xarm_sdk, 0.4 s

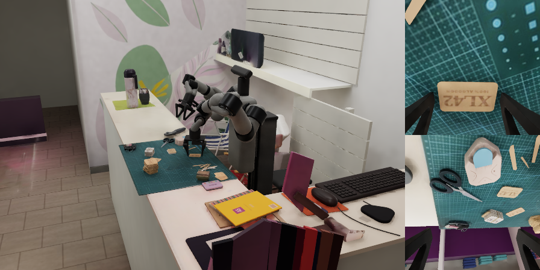R 256 -214 150, 47 17 -87, -16 98 10, 89. L 252 5 15, 0 0 -100, -90 43 0, 70. Camera 836 1696 771, -33 -88 -34, -94 35 0
right.set_servo_cartesian([255.8, -214.0, 150.2, 173.2, 29.0, -174.0])
right.set_gripper_position(840)
left.set_servo_cartesian([252.2, 5.0, 14.6, 179.9, -0.3, -115.6])
left.set_gripper_position(660)

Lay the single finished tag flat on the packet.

right.set_servo_cartesian([255.5, -213.7, 150.0, 173.3, 29.0, -173.9])
right.set_gripper_position(847)
left.set_gripper_position(480)
